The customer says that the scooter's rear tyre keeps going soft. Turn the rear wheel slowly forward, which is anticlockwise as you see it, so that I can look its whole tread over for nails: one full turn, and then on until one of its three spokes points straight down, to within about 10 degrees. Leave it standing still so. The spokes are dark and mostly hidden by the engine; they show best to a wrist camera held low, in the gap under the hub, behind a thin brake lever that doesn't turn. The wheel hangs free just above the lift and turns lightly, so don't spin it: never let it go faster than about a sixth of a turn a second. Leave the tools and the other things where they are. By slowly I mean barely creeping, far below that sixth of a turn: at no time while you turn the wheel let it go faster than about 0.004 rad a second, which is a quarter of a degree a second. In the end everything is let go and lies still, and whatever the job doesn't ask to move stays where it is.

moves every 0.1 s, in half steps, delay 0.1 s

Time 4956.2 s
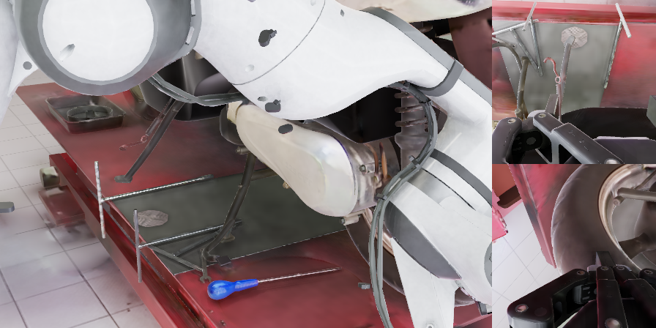C521 R585615446519550585478418553000e478515374 L410566561540589523449501586088e288522474

R518482502503506499500
R518482502504506501500
R518482502503506499500
R518482502504504498500
R518482502503506499500
R518482502504506501500
R518482502503506499500
R518482502504504498500
R518482502503506499500
R518482502504506501500
R518482502503506499500
R518482502504504498500
R518482502503506499500
R518482502504506501500
R518482502503506499500
R518482502504504498500
R518482502503506499500
R518482502504506501500
R518482502503506499500
R518482502504504498500
R518482502503506499500
R518482502504506501500
R518482502503506499500
R518482502504504498500
R518482502503506499500
R518482502504506501500
R518482502503506499500
R518482502504504498500
R518482502503506499500
R518482502504506501500
R518482502503506499500
R518480502504504498500
R518482502503506499500
R518482502504506501500
R518482502504506501500
R518482502504504498500
R518482502504506501500
R518482502504506501500
R518482502504506501500
R518482502504504498500
R518482502504504498500
R518482502504504498500
R518482502504504498500
R518482502504504498500
R518482502504504498500
R518482502504504498500
R518482502504504498500
R518482502504504498500
R518482502504504498500
R518482502504504498500
R518482502504504498500
R518482502504504498500
R517482504504506498500
R517482504503506499500
R517482504503506502500
R517482504503506499500
R517482504504504498500
R517484504503506499500
R518482502504506501500
R518482502503506499500
R518482502
R518482502503506499500
R517482504504506501500
R517482504503506499500
R517482504
R517482504503506499500
R517482504504506501500
R517482504503506499500
R517482504
R518482502503506499500
R518482502504506501500
R518482502503506499500
R518482502
R518482502503506499500
R518482502504506501500
R518482502503506499500
R518482502504504498500
R518482502503506499500
R518482502504506501500
R518482502503506499500
R518482502504504498500
R518482502503506499500
R518482502504506501500
R518482502503506499500
R518482502504504498500
R518482502503506499500
R518482502504506501500
R518482502503506499500
R518482502504504498500
R518482502503506499500
R518482502504506501500
R518482502503506499500
R518482502504504498500
R518482502503506499500
R518482502504506501500
R518482502503506499500
R518482502504504498500
R518482502503506499500
R518482502504506501500
R518482502503506499500
R518482502504504498500
R518482502504504498500
R518482502504504498500
R518482502504504498500
R518482502
R517482504
R517482504
R517482504
R517482504
R517482504
R517482504
R517482504
R517482504
R517482504
R517482504503506499500
R517482504503506502500
R517482504503506499500
R517482504
R517482504503506499500
R518482502504506501500
R518482502503506499500
R517482504
R517482504503506499500
R517482504504506501500
R517482504503506499500
R518482502
R518482502503506499500
R517482504504506501500
R517482504503506499500
R517482504
R518482502503506499500
R518482502504506501500
R518482502503506499500
R518482502
R518482502503506499500
R518482502504506501500
R517482504503506499500
R517482504
R517482504503506499500
R518482502504506501500
R517482504503506499500
R517482504
R518482502503506499500
R518482502504506501500
R518482502503506499500
R518482502
R518482502503506499500
R518482502504506501500
R518482502503506499500
R518482502
R518482502503506499500
R517482504504506501500
R518482502503506499500
R518482502
R518482502503506499500
R518482502503506502500
R518482502503506499500
R517482504
R517482504503506499500
R517482504504506501500
R517482504503506499500
R517482504
R517482504
R517482504
R517482504
R517482504
R517482504
R517482504
R517482504
R517482504
R517482504
R517482504
R517482504
R517482504
R517482504
R517482504503506499500
R517482504504506501500
R517482504503506499500
R517482504
R517482504503506499500
R518482502504506501500
R517482504503506499500
R517482504
R517482504503506499500
R517482504504506501500
R517482504503506499500
R517482504
R517482504503506499500
R517482504504506501500
R518482502503506499500
R518482502
R518482502503506499500
R518482502504506501500
R517482504503506499500
R517482504504504498500
R517482504503506499500
R518482502504506501500
R517482504503506499500
R518482502504504498500
R518482502503506499500
R518480502504506501500
R518482502503506499500
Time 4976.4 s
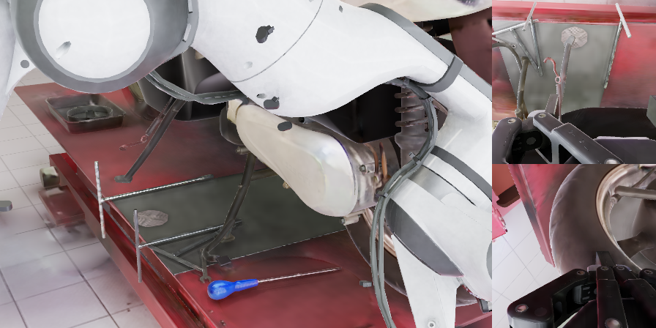C521 R586613446519549585478418553000e477514374 L410566561540589523449501586088e288522474

R518482502504504498500
R517482504503506499500
R517482504504506501500
R517482504503506499500
R517482504504504498500
R517482504503506499500
R517482504504506501500
R518482502503506499500
R518482502504504498500
R518482502503506499500
R518482502504506501500
R518482502503506499500
R517482504504504498500
R517482504503506499500
R518482502504506501500
R517480504503506499500
R518480502504504498500
R517480504503506499500
R517482504503506502500
R517482504503506499500
R517482504504504498500
R517482504
R517482504
R517482504
R517482504
R517482504
R517482504
R517482504
R517482504
R517482504
R517482504
R517482504
R517482504
R517482504
R517482504503506499500
R517482504504506501500
R517482504503506499500
R517482504
R517482504503506499500
R517482504504506501500
R517482504503506499500
R517482504504504498500
R517482504503506499500
R517482504504506501500
R517482504503506499500
R517482504504504498500
R517482504503506499500
R517482504504506501500
R517482504503506499500
R517482504
R517482504503506499500
R517482504504506501500
R517482504503506499500
R517482504504504498500
R517482504503506499500
R517482504504506501500
R517482504503506499500
R517482504504504498500
R517482504503506499500
R517482504504506501500
R517482504503506499500
R517482504504504498500
R517482504503506499500
R517482504504506501500
R518482502503506499500
R518480502504504498500
R518480502503506499500
R517480504504506501500
R517482504503506499500
R517482504504504498500
R517482504503506499500
R517482504503506502500
R517482504503506499500
R517482504504504498500
R517482504503506499500
R517482504504506501500
R517482504503506499500
R517482504
R517482504503506499500
R517482504504506501500
R517482504503506499500
R517482504504504498500
R517482504504504498500
R517482504504504498500
R517482504504504498500
R517482504504504498500
R517482504504504498500
R517482504504504498500
R517482504504504498500
R517482504504504498500
R517482504504504498500
R517482504504504498500
R517482504504504498500
R517482504504504498500
R517482504504504498500
R517482504503506499500
R517482504504506501500
R517482504503506499500
R517482504
R517482504503506499500
R517482504504506501500
R517482504503506499500
R517482504504504498500
R517482504503506499500
R517482504504506501500
R517482504503506499500
R517482504504504498500
R517482504503506499500
R517482504504506501500
R517482504503506499500
R517482504504504498500
R517482504503506499500
R517482504504506501500
R517482504503506499500
R517482504504504498500
R517482504503506499500
R517482504504506501500
R517482504503506499500
R517482504504504498500
R517482504503506499500
R517482504504506501500
R517482504503506499500
R517482504504504498500
R517482504503506499500
R517482504504506501500
R517482504503506499500
R517482504504504498500
R517482504503506499500
R517482504504506501500
R517482504503506499500
R517482504504504498500
R517482504503506499500
R517480504504506501500
R517480504503506499500
R517480504504504498500
R517482504503506499500
R517482504503506502500
R517482504504506501500
R517482504504504498500
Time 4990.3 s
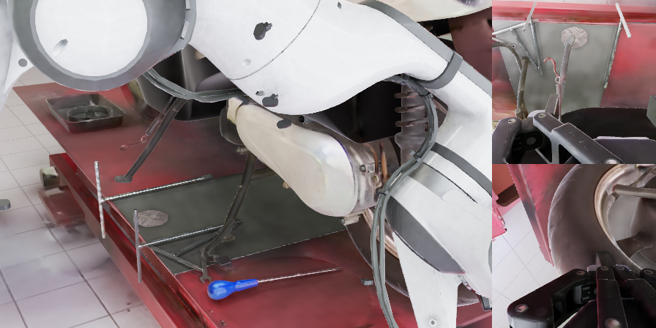C521 R586612446519549585478418553000e477514374 L410566561540589523449501586088e288522474

R517482504503506499500
R517482504504506501500
R517482504503506499500
R517482504
R517482504
R517482504
R517482504
R517482504
R517482504504504498500
R517482504504504498500
R517482504504504498500
R517482504504504498500
R517482504504504498500
R517482504504504498500
R517482504504504498500
R517482504504504498500
R517482504
R517482504503506499500
R517482504504506501500
R517482504503506499500
R517482504
R517482504503506499500
R517482504504506501500
R517482504503506499500
R517482504504504498500
R517482504503506499500
R517482504504506501500
R517482504503506499500
R517482504504504498500
R517482504503506499500
R517482504504506501500
R517482504503506499500
R517482504504504498500
R517482504503506499500
R517482504504506501500
R517482504503506499500
R517482504504504498500
R517482504503506499500
R517482504504506501500
R517482504503506499500
R517482504504504498500
R517482504503506499500
R517482504504506501500
R517482504503506499500
R517482504504504498500
R517482504503506499500
R517482504504506501500
R517482504503506499500
R517482504504504498500
R517482504503506499500
R517482504504506501500
R517482504503506499500
R517482504504504498500
R517482504503506499500
R517482504503506502500
R517482504503506499500
R517482504504504498500
R517482504503506499500
R517482504504506501500
R517482504503506499500
R517482504
R517482504503506499500
R517482504504506501500
R517482504503506499500
R517482504504504498500
R517482504504504498500
R517482504504504498500
R517482504504504498500
R517482504504504498500
R517482504504504498500
R517482504504504498500
R517482504504504498500
R517484504
R517484504
R517484504
R517484504
R517484504
R517484504
R517484504503506499500
R517484504504506501500
R517484504503506499500
R517482504
R517482504503506499500
R517482504504506501500
R517482504503506499500
R517482504504504498500
R517482504503506499500
R517482504504506501500
R517482504503506499500
R517482504504504498500
R517482504503506499500
R517482504503506502500
R517482504503506499500
R517484504
R517484504503506499500
R517484504504506501500
R517484504503506499500
R517484504
R517484504503506499500
R517484504504506501500
R517484504503506499500
R517484504
R517484504503506499500
R517484504504506501500
R517482504503506499500
R517482504
R517482504503506499500
R517484504504506501500
R517484504503506499500
R517484504504504498500
R517484504503506499500
R517482504504506501500
R517482504503506499500
R517482504504504498500
R517482504503506499500
R517482504504506501500
R517482504503506499500
R517482504504504498500
R517482504503506499500
R517482504504506501500
R517482504503506499500
R517482504504504498500
R517482504503506499500
R517484504504506501500
R517484504504506501500
R517482504504504498500
R517482504504504498500
R517482504504504498500
R517484504504504498500
R517484504504504498500
R517484504504504498500
R517484504504504498500
R517484504504504498500
R517484504504504498500
R517484504504504498500
R517484504504504498500
R517484504504504498500
R517484504504504498500
R517484504504504498500
R517484504504506501500
R517484504504506501500
R517484504503506499500
R517484504504504498500
R517484504503506499500
R517484504504506501500
R517482504503506499500
R517482504504504498500
R517482504504506501500
R517484504503506502500
R517484504504506501500
R517482504504504498500
R517482504503506499500
R517484504504506501500
R517484504503506499500
R517482504504504498500
R517482504503506499500
R517482504504506501500
R517482504503506499500
R517482504504504498500
R517482504503506499500
R517482504504506501500
R517482504503506499500
R517482504
R517482504503506499500
R517484504504506501500
R517484504503506499500
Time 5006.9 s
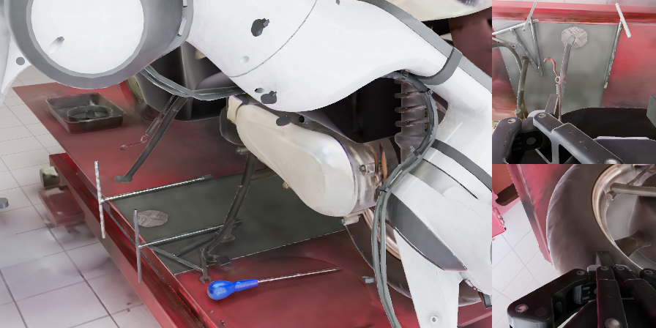C521 R586611445519549585478418553000e476513374 L410566561540589523449501586088e288522474

R517484504
R517484504503506499500
R517484504504506501500
R517484504503506499500
R517482504
R517482504503506499500
R517482504504506501500
R517484504503506499500
R517484504
R517484504503506499500
R517482504504506501500
R517482504503506499500
R517482504
R517482504503506499500
R517484504504506501500
R517484504504506501500
R517484504504504498500
R517484504504506501500
R517484504504506501500
R517484504504506501500
R517482504504504498500
R517482504504504498500
R517482504504504498500
R517484504504504498500
R517484504504504498500
R517484504504504498500
R517484504504504498500
R517484504504504498500
R517484504504504498500
R517484504504504498500
R517484504504504498500
R517484504504504498500
R517484504504504498500
R517484504504504498500
R517484504504506501500
R517484504503506502500
R517484504504506501500
R517484504504504498500
R517484504503506499500
R517484504504506501500
R517484504503506499500
R517484504504504498500
R517484504503506499500
R517484504504506501500
R517484504503506499500
R517482504504504498500
R517482504503506499500
R517482504504506501500
R517482504503506499500
R517482504504504498500
R517482504503506499500
R517482504504506501500
R517484504503506499500
R517484504
R517484504503506499500
R517484504504506501500
R517482504503506499500
R517482504
R517482504503506499500
R517484504504506501500
R517484504503506499500
R517484504
R517484504503506499500
R517484504504506501500
R517484504503506499500
R517484504
R517482504503506499500
R517482504504506501500
R517482504503506499500
R517484504
R517482504503506499500
R517482504504506501500
R517482504504506501500
R517482504504504498500
R517482504504506501500
R517482504504506501500
R517482504504506501500
R517482504504504498500
R517482504504506501500
R517482504503506502500
R517482504503506499500
R517484504
R517484504
R517484504
R517484504
R517484504
R517484504
R517484504
R517484504
R517484504
R517484504
R517484504
R517484504
R517484504
R517484504
R517484504503506499500
R517484504504506501500
R517484504503506499500
R517484504504504498500
R517484504503506499500
R517484504504506501500
R517484504503506499500
R517484504504504498500
R517484504503506499500
R517484504504506501500
R517484504503506499500
R517484504504504498500
R517484504503506499500
R517484504504506501500
R517484504503506499500
R517484504504504498500
R517482504503506499500
R517482504504506501500
R517482504503506499500
R517484504504504498500
R517482504503506499500
R517482504504506501500
R517482504503506499500
R517482504
R517482504503506499500
R517484504504506501500
R517484504503506499500
R517484504
R517484504503506499500
R517484504504506501500
R517484504504506501500
R517484504504504498500
R517484504503506499500
R517484504504506501500
R517482504504506501500
R517482504504504498500
R517482504504506501500
R517482504504506501500
R517484504503506499500
R517484504
R517484504503506499500
R517484504504506501500
R517484504503506499500
R517482504
R517482504503506499500
R517482504504506501500
R517484504504506501500
R517484504504504498500
R517484504
R517484504
R517484504
R517484504504504498500
R517484504
R517484504
R517484504
R517484504
R517484504
R517484504504504498500
R517484504
R517484504504504498500
R517484504504504498500
R517484504504506501500
R517484504503506502500
R517484504504506501500
R517484504504504498500
R517484504503506499500
R517484504504506501500
R517484504503506499500
R517482504504504498500
R517482504503506499500
R517482504504506501500
R517484504503506499500
